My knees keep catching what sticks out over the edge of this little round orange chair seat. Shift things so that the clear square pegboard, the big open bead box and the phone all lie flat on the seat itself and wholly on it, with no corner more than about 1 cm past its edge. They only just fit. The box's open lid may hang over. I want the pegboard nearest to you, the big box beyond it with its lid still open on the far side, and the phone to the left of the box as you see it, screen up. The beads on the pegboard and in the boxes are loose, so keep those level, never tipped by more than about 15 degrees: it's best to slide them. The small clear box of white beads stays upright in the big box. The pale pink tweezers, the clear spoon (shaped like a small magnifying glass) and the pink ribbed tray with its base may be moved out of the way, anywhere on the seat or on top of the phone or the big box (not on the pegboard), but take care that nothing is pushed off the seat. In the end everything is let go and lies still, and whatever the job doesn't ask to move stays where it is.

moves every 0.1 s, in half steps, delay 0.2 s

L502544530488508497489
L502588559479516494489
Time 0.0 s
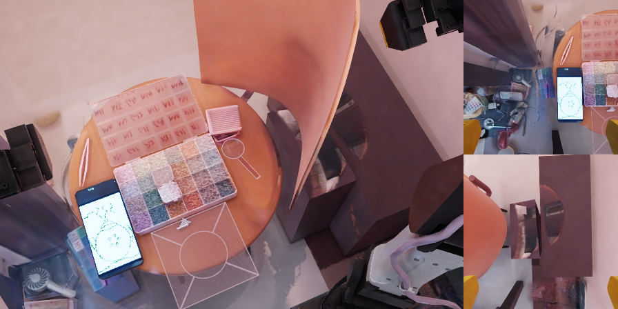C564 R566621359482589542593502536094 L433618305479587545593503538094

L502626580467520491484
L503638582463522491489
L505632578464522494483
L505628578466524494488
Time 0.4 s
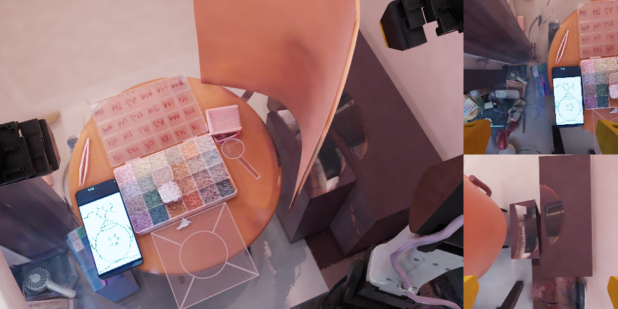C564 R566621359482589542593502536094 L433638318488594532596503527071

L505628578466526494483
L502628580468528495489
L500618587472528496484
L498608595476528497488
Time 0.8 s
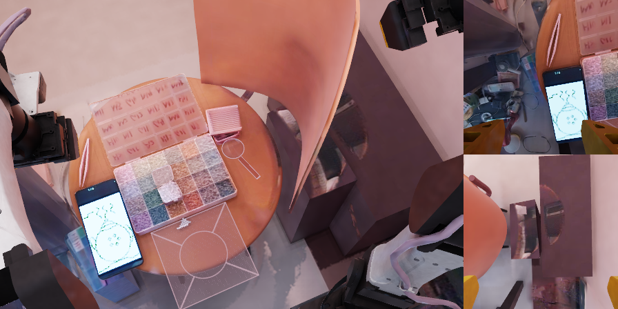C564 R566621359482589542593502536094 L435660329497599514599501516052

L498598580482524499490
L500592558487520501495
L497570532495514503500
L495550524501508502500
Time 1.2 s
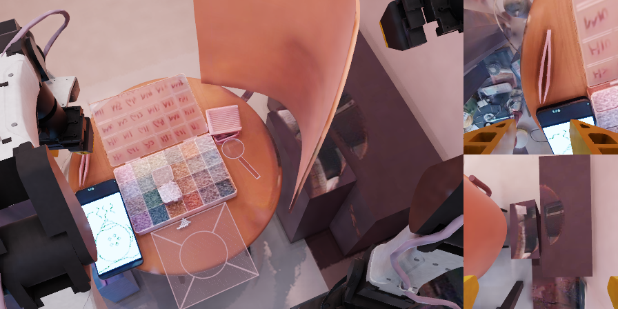C564 R566621359482589542593502536094 L435680340502600499600498505037

L498534514501506502500
L502536501
L505534495496506501500
L505526495496506501500
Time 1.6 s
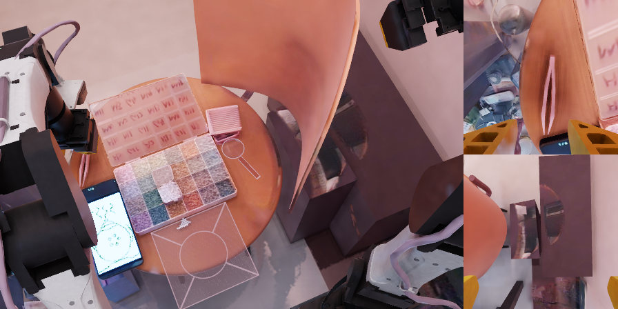C564 R566621359482589542593502536094 L434685344500600502600500504037

L505516497496504501500
L505512497
L504512499
L504512499
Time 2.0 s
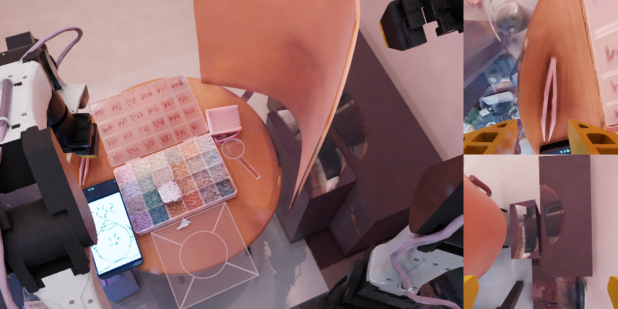C564 R566621359482589542593502536094 L434687343500600501600500503037

L504512499
L504512499
L504512499
L504510499
L502506499
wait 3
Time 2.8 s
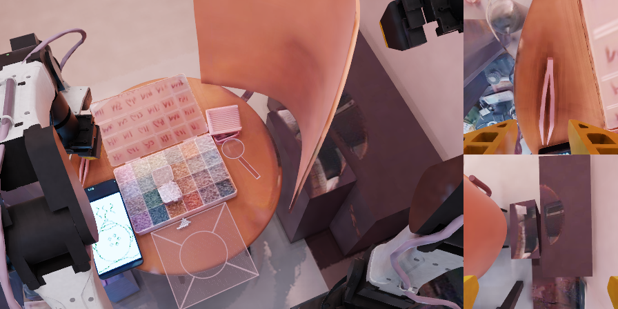C564 R566621359482589542593502536094 L434688343500600500600500502037

L502506501500502500500
L504512501501504498500
L504516499499506498500
L507518498
L506520500498504499500
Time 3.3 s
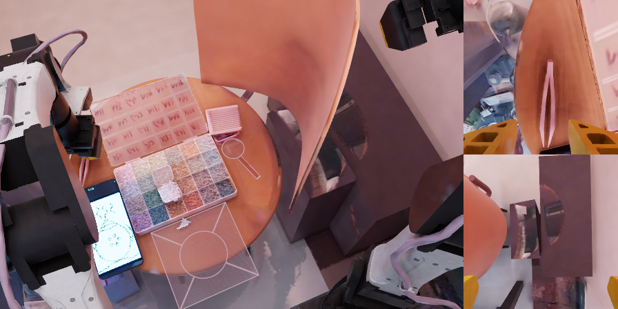C564 R566621359482589542593502536094 L434690343500600500600500500037

L506516500
L504516499
L502518499
L501516498
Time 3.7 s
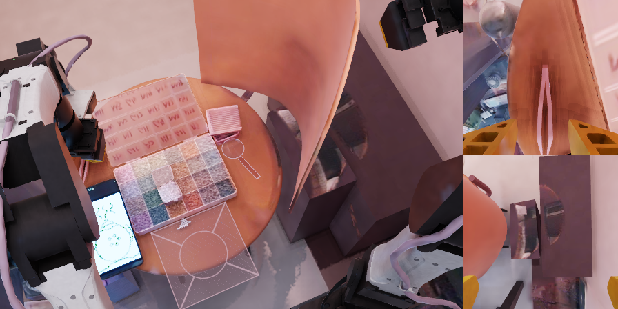C564 R566621359482589542593502536094 L435692343500600500600500499037

L501516496
L501516498
L501516498
L501518498
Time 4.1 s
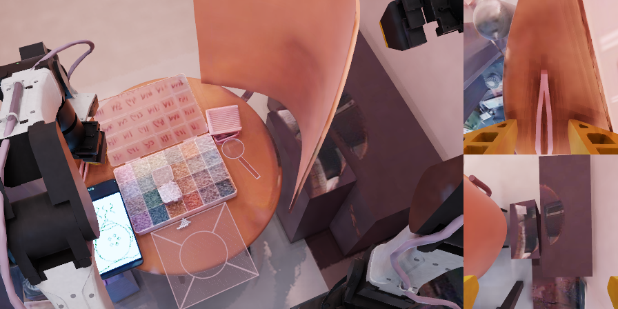C564 R566621359482589542593502536094 L435694343500600500600500499037

L500500500
hold
L499498502
L499496502
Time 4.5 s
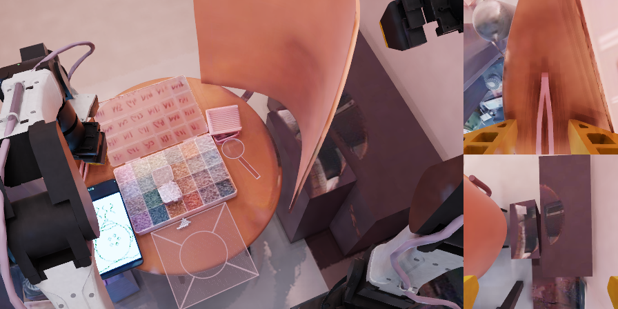C564 R566621359482589542593502536094 L435695343500600500600500499037

L499494502
L499492504
L499490504
L499490504
L499490504502500501469
L498490508504500501469
L498490506504500501488
L499490504
L499490504
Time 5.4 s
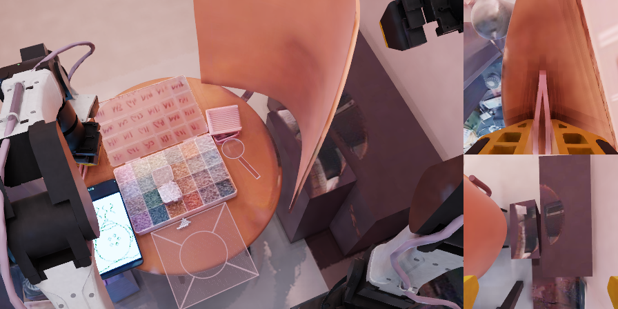C564 R566621359482589542593502536094 L435695343500600500600500499011

L499490504
L499454504
L499416502
L513390499506492502490
L523374500515484506490
L560396473517464507490
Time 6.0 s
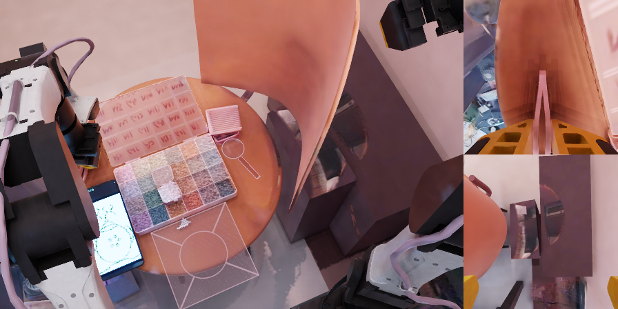C564 R566621359482589542593502536094 L437690340502600494600498498011

L590424449519444507490
L608464421512430503490
L610488415508424500490
L570508443506440500490
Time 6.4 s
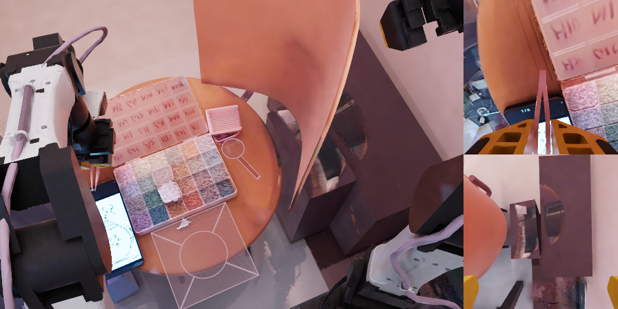C564 R566621359482589542593502536094 L450680332499600498599501514011

L532518476506456500490
L507518498508472500490
L501514498504482499490
L499504498504488499490
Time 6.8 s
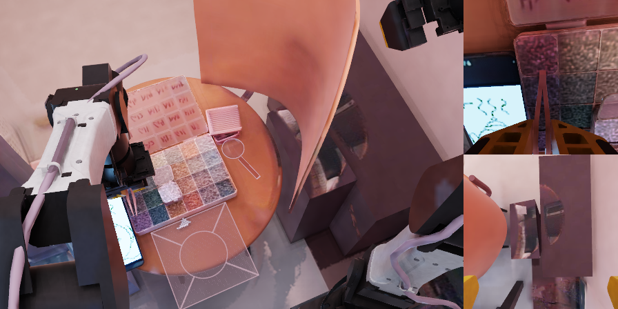C564 R566621359482589542593502536094 L459686325499600499594502535011

L498496501504490499490
L498492499502492499490
L498490501502492499490
L499490502502494499490
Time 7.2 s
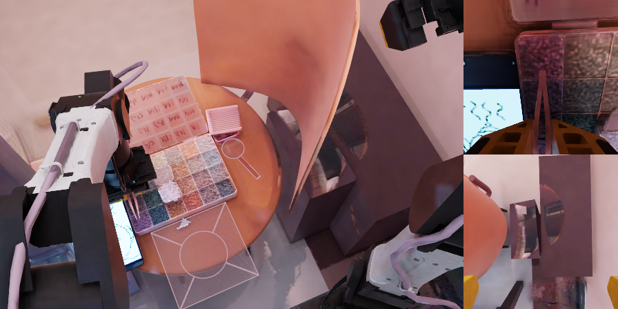C564 R566621359482589542593502536094 L459687324499600499593502537011

L499490502504494499490
L498490501504494499490
L498490501502492499490
L498490501502494499490
L499490502504494499490
L499490502504494499490
L498490501502494499490
L498490501502494499490
L498490501504494499490
L499490502504494499490
L498490501502494499490
L498490501504494499490
L497490503504494499490
L499490502504494499490
L499490502504494499490
L498490501502494499490
L497490503504494499490
L497490503504494499490
L497490503504494499490
L498490501504494499490
L499496504504494499490
L499502504502494499490
L499504502
L500510500
L501516498
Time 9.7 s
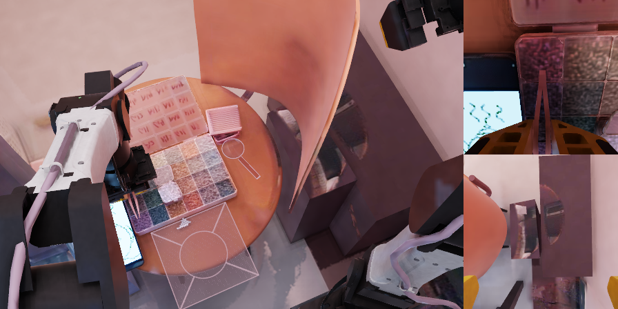C564 R566621359482589542593502536094 L459687325498600501593501538011

L501516498
L501516496
L501516498
L501518496
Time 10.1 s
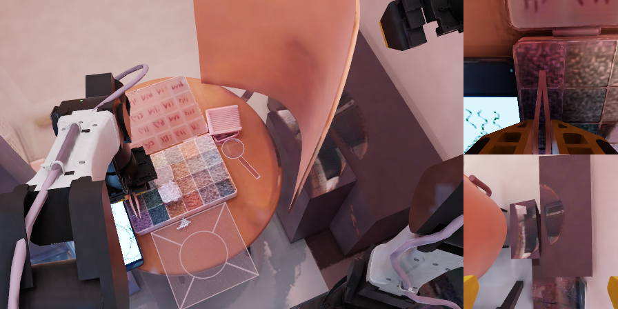C564 R566621359482589542593502536094 L459689325498600501593501538011

L501520496
L501520496
L500500500500500500490
hold
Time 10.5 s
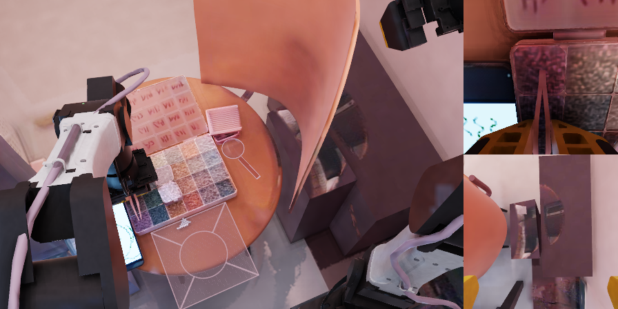C564 R566621359482589542593502536094 L459690325498600501593501538011

L498498499
L498496499
L498494499
L498492499
L498490499
L498488501
L497486503
L497484503
L497482503
L497482503
L497484503
L497484510
L497484510
L497484510504498501514
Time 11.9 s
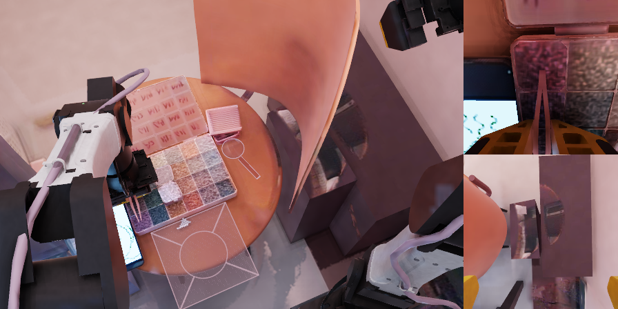C564 R566621359482589542593502536094 L459690325498600500593501538011

L495484509504498501512
L495484509504498501509
L495484509
L495484509
L495484509
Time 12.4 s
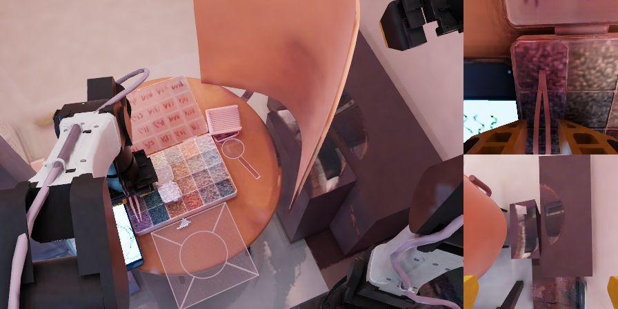C564 R566621359482589542593502536094 L459690325498600500593501538022

L497446512
L497410510506500500500
L513394498510500501507
L528394483514500502507
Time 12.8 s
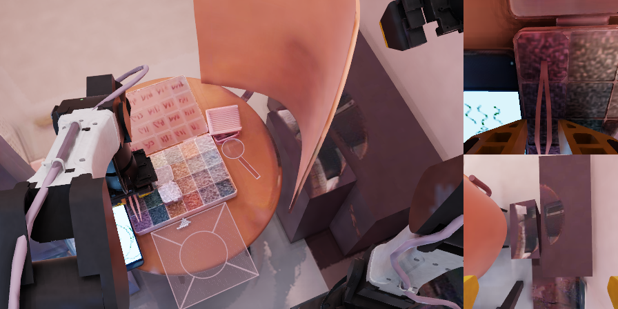C564 R566621359482589542593502536094 L459683323499600497593502538023

L555440445510498501518
L581482419508496500515
L595518388500494500521
L597532380498490499515
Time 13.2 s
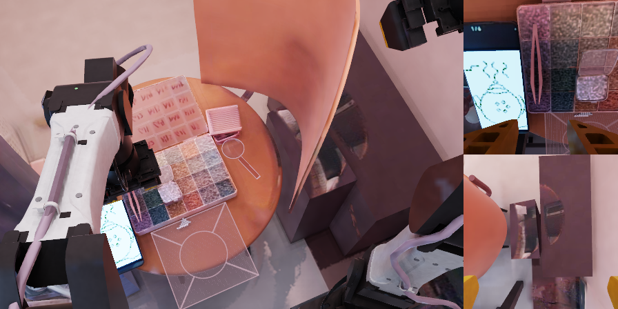C564 R566621359482589542593502536094 L467673316498600502593501536042

L594532381498488499521
L592530381500486500515
L592530381501482498522
L591532380501480498515
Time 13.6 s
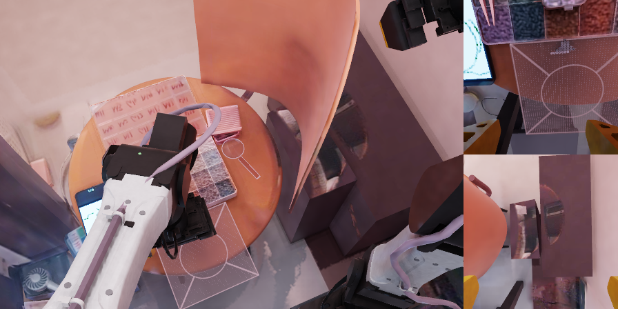C564 R566621359482589542593502536094 L485677296499600501595501532070

L566548407500478500512
L544566434498476499506
L515570463495478503500
L496566476495482505500
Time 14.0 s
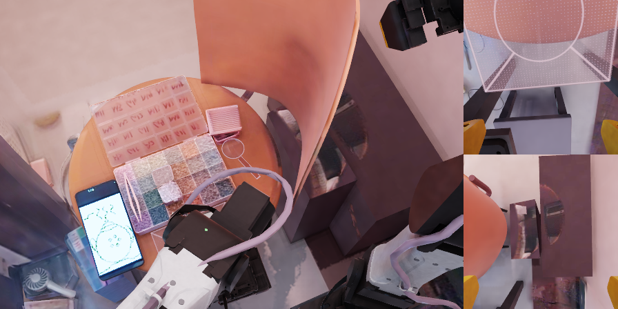C564 R566621359482589542593502536094 L499683281501600504594498534089

L489554488495488505500
L486544490495494505500
L486528492495496505500
L487520488495498505500
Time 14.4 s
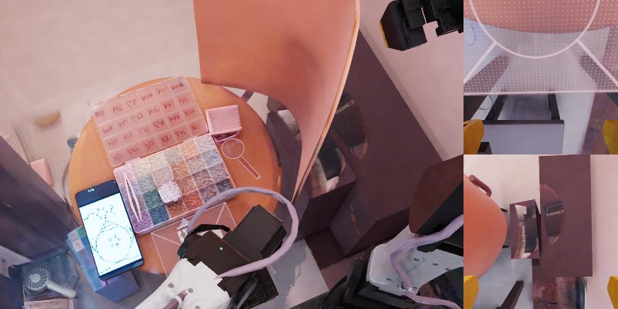C564 R566621359482589542593502536094 L500691280500600504592498539090

L489516488495498505500
L489516488495498503500
L488514490495498503500
L488514490
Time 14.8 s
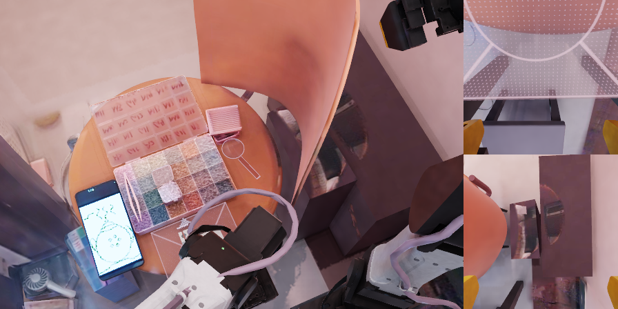C564 R566621359482589542593502536094 L500691280500600503592499539090

L489514488
L489514488
L489514488
L489514488
L489514488
L489514488
L492510491
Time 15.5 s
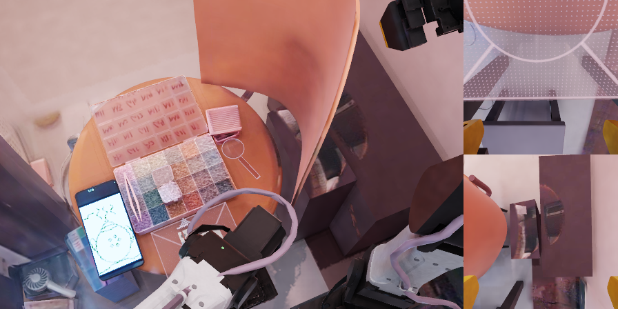C564 R566621359482589542593502536094 L499692280499600502592500540090

L497506495
L497504497
L499504498
L499504498
L499504496
L499504496
L499504496
L499504496
L499504496
L499504496
L499504498
hold
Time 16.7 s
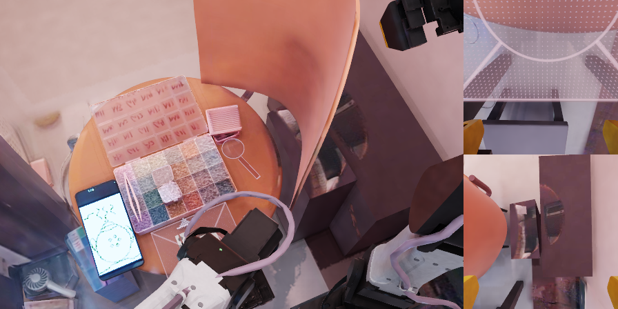C564 R566621359482589542593502536094 L498692279499600502592501540090

hold
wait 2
L499506502
L500512506
L497510512
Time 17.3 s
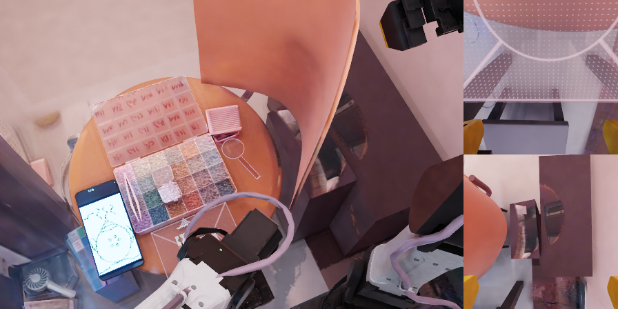C564 R566621359482589542593502536094 L499693279499600501592500540090

L492504514
L492498521
L494496527
L498492535502506499500
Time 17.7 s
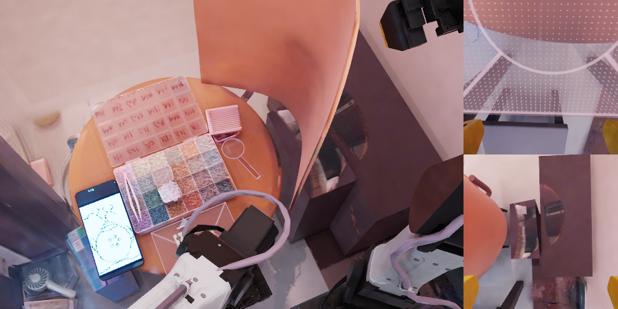C564 R566621359482589542593502536094 L497695281498600500591502542090

L502488542505506497500
L504484551507506498500
L502482552509506498500
L501482554510506501500
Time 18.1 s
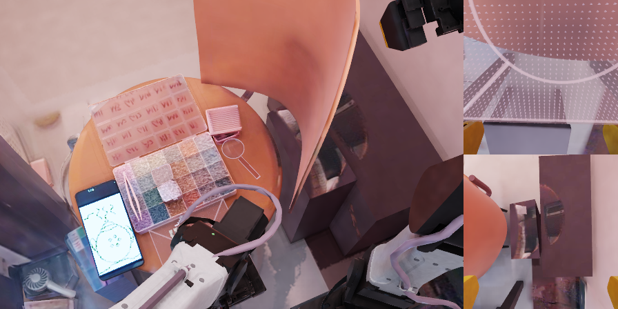C564 R566621359482589542593502536094 L496696283499600497591503541090

L500482556510506501500
L498482558510506501500
L497482560510506501500
L498482549510506501500
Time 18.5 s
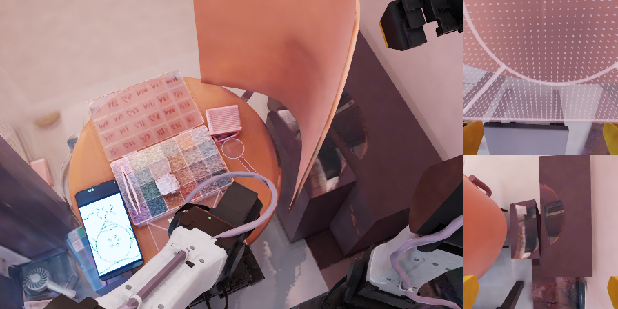C564 R566621359482589542593502536094 L495695287499600496591502541090

L501484540510506501500
L501484532510504501500
L502486530510504501500
L502486530510504501500
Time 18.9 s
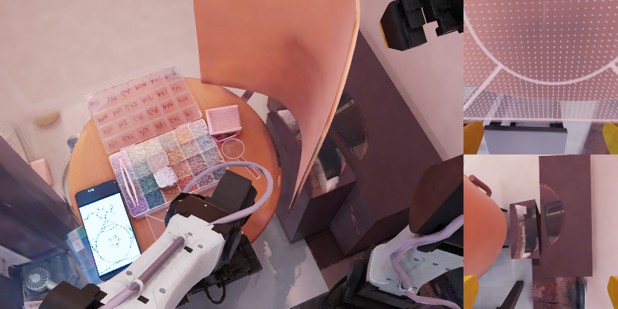C564 R566621359482589542593502536094 L495695289499600496591502540090

L502486530510504501500
L502486530510504501500
L504486530510504501500
L504486530510504501500
L503486526510502503500
L502488521508502502500
L500490521508502502500
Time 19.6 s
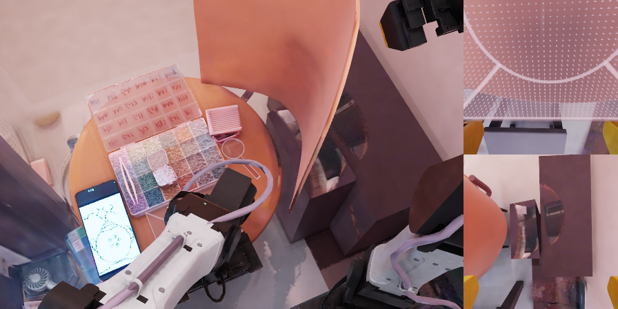C564 R566621359482589542593502536094 L495694291500600498592501540090

L501490519508502502500
L501490519508502502500
L501490519508502502500
L501490519508502502500
L501490519508502502500
L501490517506502502500
L502492513
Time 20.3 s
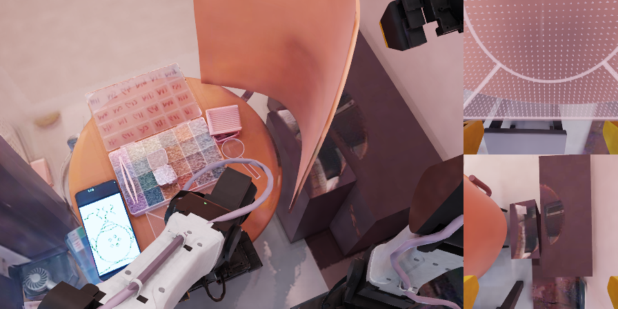C564 R566621359482589542593502536094 L495694292499600499592501540090

L502496507
hold
L501502496
L501502496
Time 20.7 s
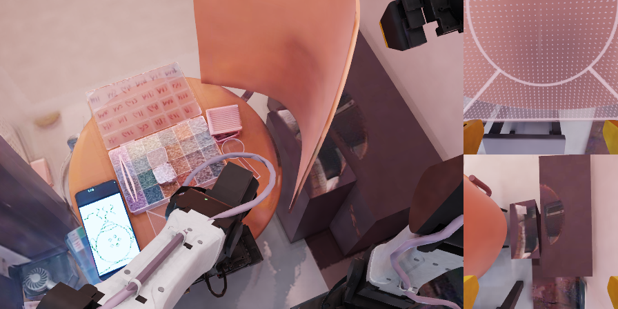C564 R566621359482589542593502536094 L495693294498600502592501539090

L502502494
L502502494
L503502488
L505500483
L507500481
L507502477496496499500
L508504471494496498500
L506504471494494498500
L500508477494496498500
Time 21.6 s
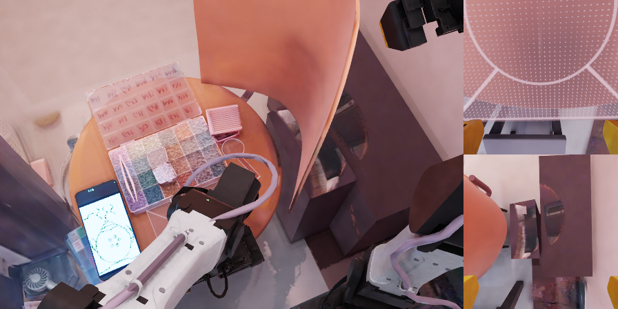C564 R566621359482589542593502536094 L496693293498600502592501538090

L496510484494496498500
L496510484494498498500
L495510488494498498500
L494510492494498498500
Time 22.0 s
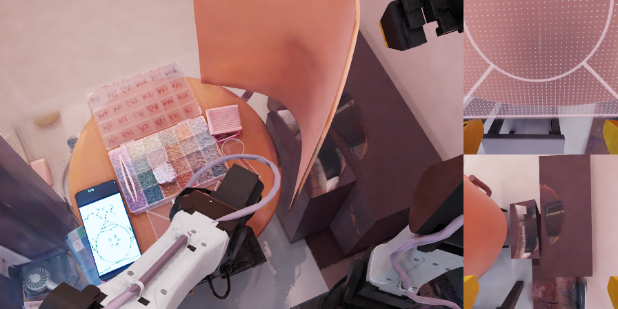C564 R566621359482589542593502536094 L496693294498600502592500539090

L493510494494498498500
L495510496494500498500
L496508501494502498500
L495508505494502498500
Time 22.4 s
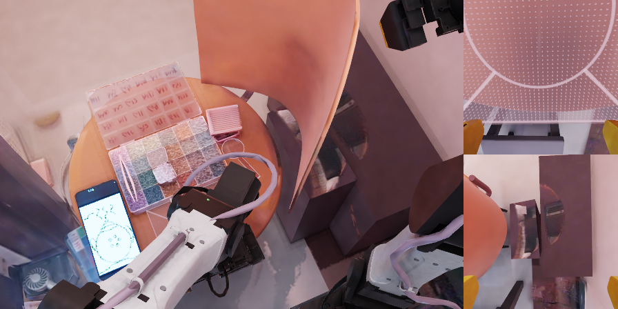C564 R566621359482589542593502536094 L495693295499600502592500539090

L496508507494502498500
L500500500500500500500
L500500500
hold
